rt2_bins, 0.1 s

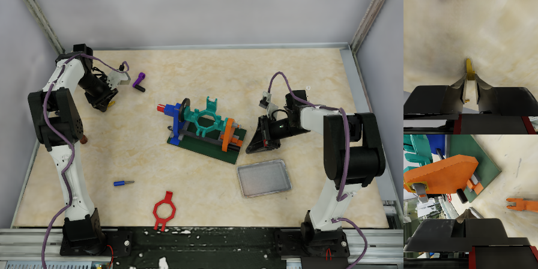R 280 -146 53, 6 82 -57, 22 -57 -79, 0. L 475 359 16, 14 -23 -96, -86 -50 0, 19. Camera -167 -35 953, 49 4 -87, 1 -100 -4

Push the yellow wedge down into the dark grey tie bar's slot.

0 128 128 128 128 128 128 255 128 129 129 129 130 128 129
